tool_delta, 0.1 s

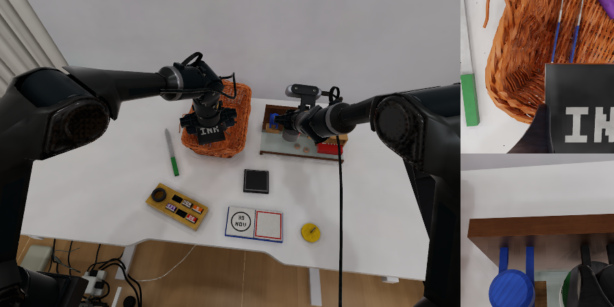R 197 560 499, 5 71 70, 100 1 -9, 26. L -60 542 448, -6 96 27, 97 -1 23, 76. Camera 681, 0 83 56, 100 0 0

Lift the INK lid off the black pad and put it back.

R500500500500500500512 L500500500500500500487
